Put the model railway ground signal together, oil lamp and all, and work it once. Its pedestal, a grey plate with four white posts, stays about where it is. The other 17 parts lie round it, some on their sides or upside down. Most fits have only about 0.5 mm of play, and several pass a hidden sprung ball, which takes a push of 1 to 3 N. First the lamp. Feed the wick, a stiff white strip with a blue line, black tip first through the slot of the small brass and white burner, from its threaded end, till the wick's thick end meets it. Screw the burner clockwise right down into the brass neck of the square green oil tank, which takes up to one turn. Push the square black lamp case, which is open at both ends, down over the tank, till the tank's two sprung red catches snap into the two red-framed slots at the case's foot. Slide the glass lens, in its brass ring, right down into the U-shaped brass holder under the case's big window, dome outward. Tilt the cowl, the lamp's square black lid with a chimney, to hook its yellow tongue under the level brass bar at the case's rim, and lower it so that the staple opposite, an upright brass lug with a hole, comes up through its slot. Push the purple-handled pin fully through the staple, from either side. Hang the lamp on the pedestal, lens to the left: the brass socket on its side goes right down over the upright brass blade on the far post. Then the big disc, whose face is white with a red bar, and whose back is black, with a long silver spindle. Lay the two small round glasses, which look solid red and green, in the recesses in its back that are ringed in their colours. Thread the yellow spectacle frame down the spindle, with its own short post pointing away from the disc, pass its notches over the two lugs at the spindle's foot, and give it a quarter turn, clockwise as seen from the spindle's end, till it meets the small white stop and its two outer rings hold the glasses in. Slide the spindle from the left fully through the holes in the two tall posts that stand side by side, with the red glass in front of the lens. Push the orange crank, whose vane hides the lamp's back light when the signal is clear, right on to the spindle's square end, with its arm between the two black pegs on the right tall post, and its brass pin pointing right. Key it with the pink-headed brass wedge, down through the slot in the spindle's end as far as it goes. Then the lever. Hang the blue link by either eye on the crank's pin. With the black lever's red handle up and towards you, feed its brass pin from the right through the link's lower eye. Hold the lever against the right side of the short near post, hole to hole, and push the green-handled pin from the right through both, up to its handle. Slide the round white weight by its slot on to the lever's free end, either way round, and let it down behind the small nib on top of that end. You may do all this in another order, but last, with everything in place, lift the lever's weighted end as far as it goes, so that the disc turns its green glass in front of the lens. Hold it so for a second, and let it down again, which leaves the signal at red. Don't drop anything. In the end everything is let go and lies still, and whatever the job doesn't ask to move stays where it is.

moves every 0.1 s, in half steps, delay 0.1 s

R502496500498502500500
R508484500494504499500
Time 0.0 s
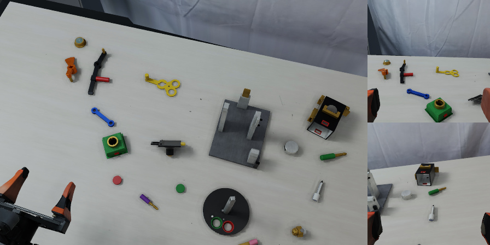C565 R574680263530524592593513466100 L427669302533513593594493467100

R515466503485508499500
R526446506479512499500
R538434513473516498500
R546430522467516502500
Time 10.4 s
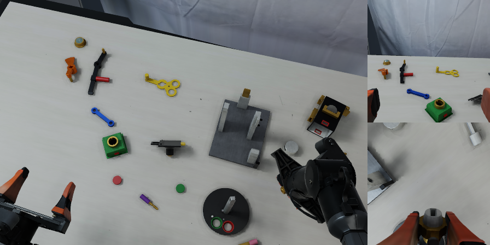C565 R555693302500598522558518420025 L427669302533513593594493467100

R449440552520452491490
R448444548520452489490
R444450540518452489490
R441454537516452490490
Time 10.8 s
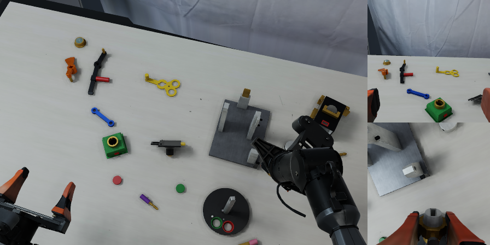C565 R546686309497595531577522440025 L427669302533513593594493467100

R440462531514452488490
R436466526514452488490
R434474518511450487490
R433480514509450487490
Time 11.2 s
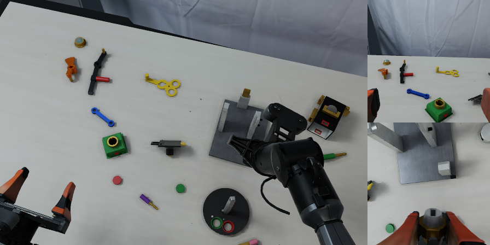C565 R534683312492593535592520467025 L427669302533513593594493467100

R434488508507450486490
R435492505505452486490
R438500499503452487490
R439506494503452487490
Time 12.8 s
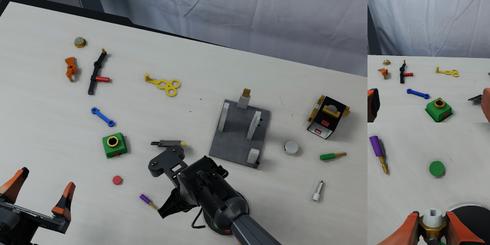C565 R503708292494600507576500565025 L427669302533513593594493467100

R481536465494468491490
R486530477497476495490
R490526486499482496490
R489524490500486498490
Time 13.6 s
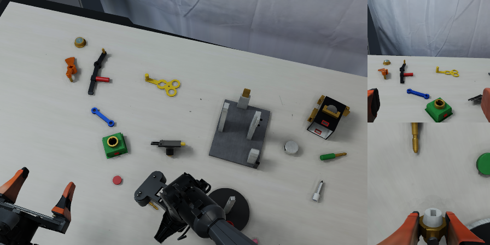C565 R501718286499600500563500578025 L427669302533513593594493467100

R491510498502492500490
R493510498502492500490
R494506499502492501490
R496500501502494501490
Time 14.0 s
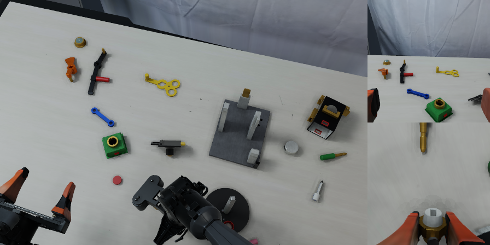C565 R501720285500600500561501579025 L427669302533513593594493467100

R497496503
R495494505
R495494505
R497494505
R495494505
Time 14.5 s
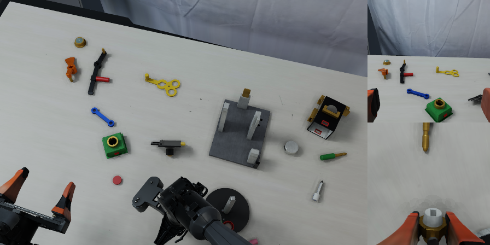C565 R501720285500600500560501580025 L427669302533513593594493467100

R497496505
R497496503
R497496503
R499496502
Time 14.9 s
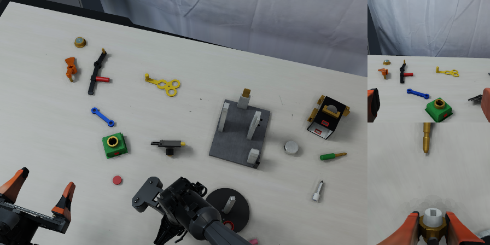C565 R500720285499600500559500581025 L427669302533513593594493467100

R499496502
R499496502
R499496502
R499496502
R500496502
R500496502
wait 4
R500504500
R500506500
R500510500
R500512500
R500516500
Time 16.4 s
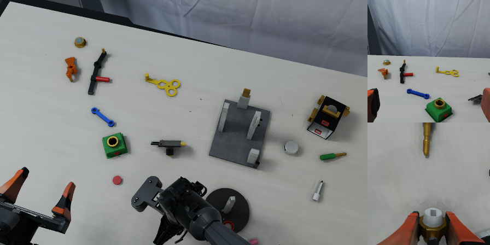C565 R500720285498600501559500581025 L427669302533513593594493467100

R501518498
R503522497
R505524495
R505524495
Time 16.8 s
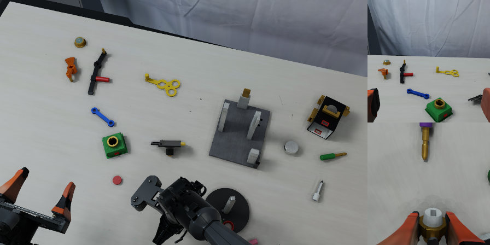C565 R499720286497600502559500581025 L427669302533513593594493467100

R506524492
R508522492
R508520492
R508520490495500497490
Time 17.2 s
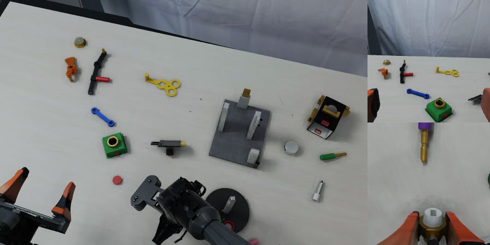C565 R499721286497600503559500581025 L427669302533513593594493467100

R508520490495500495490
R508518490495500495490
R508514492
R505508495
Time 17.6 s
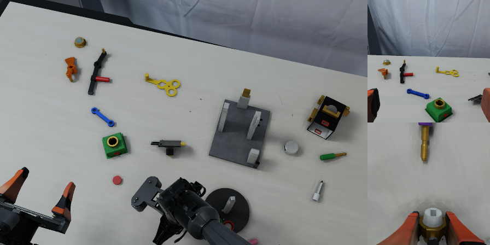C565 R500723286499600501559500581025 L427669302533513593594493467100

R503504497
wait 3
L500498500
L497490503495498503500
L496480507487496505500
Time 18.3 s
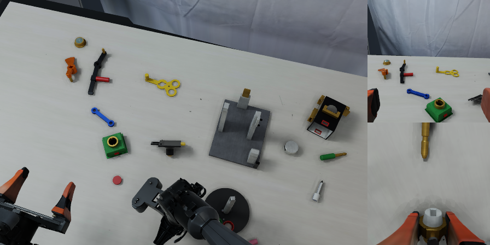C565 R500723285499600501559500581025 L427669302533516593594493468100

L493466514482492509500
L491454521478492511500
L491450529472490513500
L491450539468490514500
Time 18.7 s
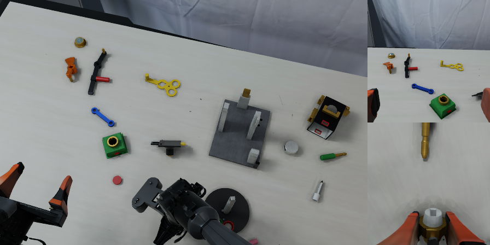C565 R500723285499600501559500581025 L427663305528528592596495472100

L491452547464490515500
L493458555464490515500
L492464562464492513500
L495472563465492510500
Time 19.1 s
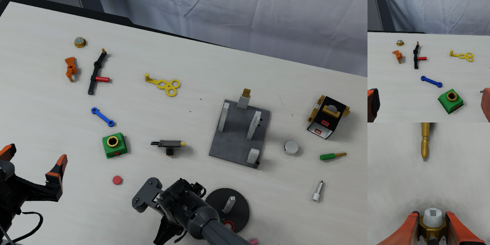C565 R500723285499600501559500581025 L425655315519551584598499479100

L497480563469494508500
L497486556474496504500
L495492547478496503500
L497494532486498503500
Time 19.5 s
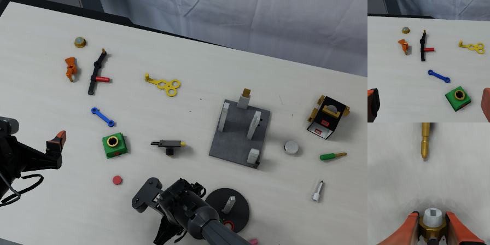C565 R500723285499600501559500581025 L425654324514563576598499482100

L502496516492500500500
L501496506
L501496504
L501496504
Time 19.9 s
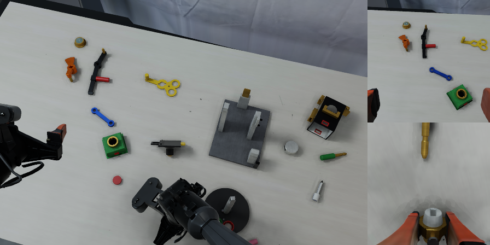C565 R500723285499600501559500581025 L425654325514565575598499482100

L501494504
L500496502
hold
hold
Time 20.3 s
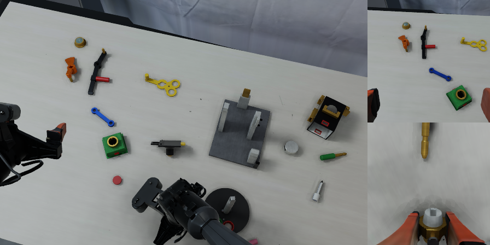C565 R500723285499600501559500581025 L425653326515565575598499482100

hold
R500500500500500500514 L511510502494498493460
R500500500500500500513 L523522503487498487460
R500500500500500500511 L537538501476496477460
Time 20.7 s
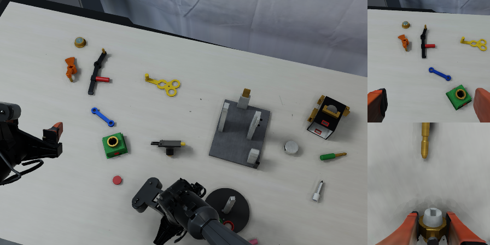C565 R500723285499600501559500581036 L425655326515567573598496483065

L549546500470494470480
R499486502 L557550497466492469493
R499474502 L558550494466492469500
R499456502 L558550492464490470500
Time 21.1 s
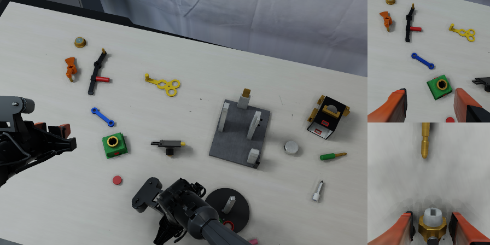C565 R500723285499600500559500581037 L433664327524576560597478489046

R499442502502500501500 L557550488462490472500
R502424510505502505500 L558548484462490472500
R508414517507506504500 L557546482461488474500
R524414529510512508500 L555544481464488478500
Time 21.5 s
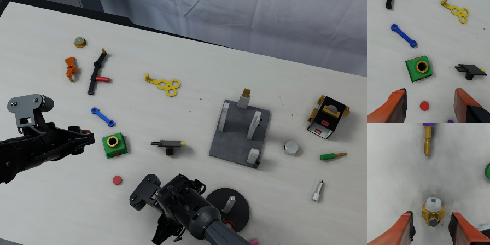C565 R500712286498600502560500580037 L442676325533584542592462503046

R539418540513520509500 L551540481464488480500
R540434540512520507500 L541530482471490484500
R547440542514522509500 L540528480474492486500
R554444545517524510500 L542528479472492486500
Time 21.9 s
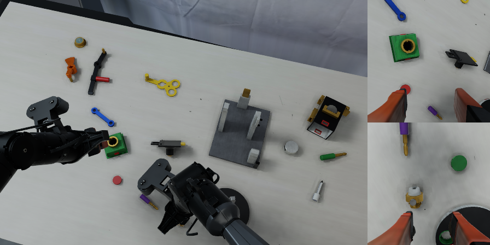C565 R505703292495600507567498575037 L448681322538587532589456515046

R554448543517524510500 L538528480472492488500
R559454541517526510500 L539528476470490489500
R564456544521528511500 L541530474469490489500
R559462539519524510500 L538526477473490490500
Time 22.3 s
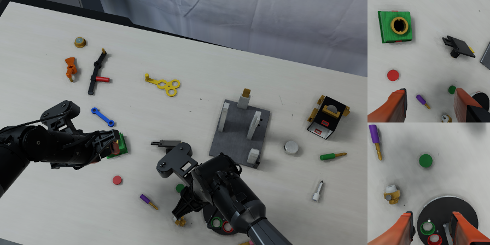C565 R515696299491598518577496563037 L455688319543589518584454528046

R561460539521526509500 L537526475471490491500
R565458538521526509500 L540528472469490491500
R562462534521524509500 L537524473471490491500
R566460533521526509500 L536524471469490493500
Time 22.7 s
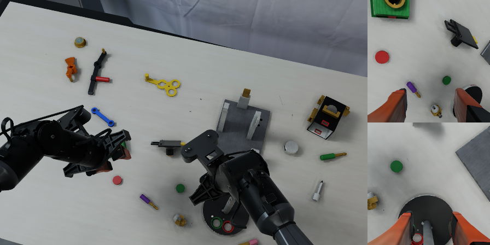C565 R524691304490595528585494552037 L461693315546588507580455541046

R571458530523526509500 L538524468468490493500
R564460526520524507500 L536522469472490494500
R568458525522524507500 L535524467470490495500
R574456523522526507500 L539524464468488493500
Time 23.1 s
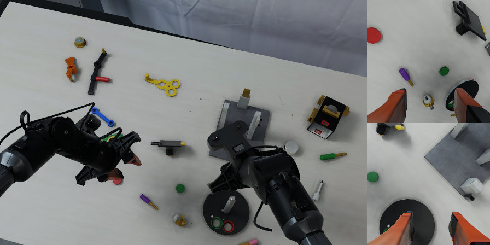C565 R532686308490592537591493541037 L465696311548588498576459551046

R568458518522524507500 L535522467470490495500
R545470514515516504500 L538524462466488496500
R520482507511508503500 L543528457460486497500
R509490504507504502500 L548532451456484498500
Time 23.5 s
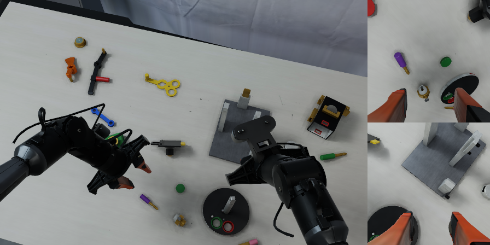C565 R540682310492589545595492532037 L471701306551585486571468563046

R507492502504504501500 L551534447454484499500
R507490502 L551534447455484501500
R505490503 L547530449457486500500
R505492503 L535522459467490502500
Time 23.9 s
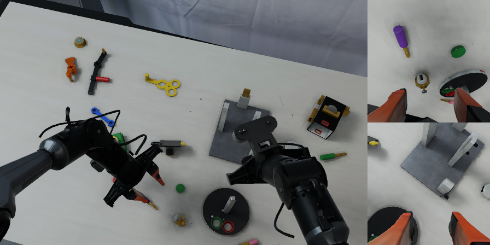C565 R540682310492589545595493530037 L480708297553579470564486576046

R503494503 L528520464476492502500
R502498501 L523518468482494502500
L522518470484496502500
L516516473488496501500
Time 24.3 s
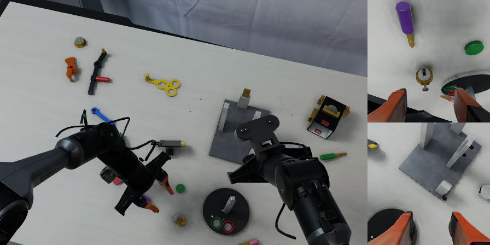C565 R541681311492588546595492530037 L484711293554577464561494579046

L513516478490496502500
L510514481490496502500
L508516482490496502500
L508516482492496502500
